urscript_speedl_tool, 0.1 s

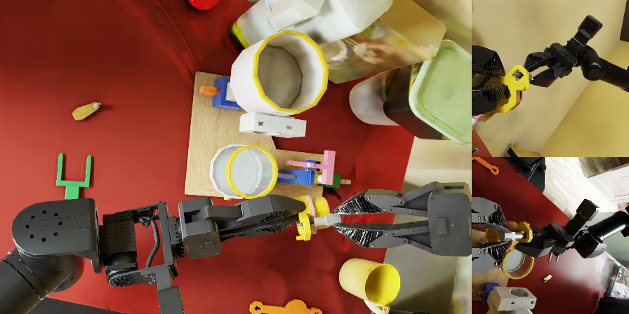R 392 602 -75, -67 74 -5, -19 -11 98, 16. L 346 644 -66, 93 -32 18, 36 75 -55, 10. Camera 868, 37 93 1, 93 -37 0

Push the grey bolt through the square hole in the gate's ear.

speedl(in_tool([0.004, 0.000, 0.007, 0.00, 0.00, 0.00]), a=5) # right
rq_move(255) # right
speedl(in_tool([0.000, 0.000, 0.000, 0.00, 0.00, 0.00]), a=5) # left
rq_move(255) # left
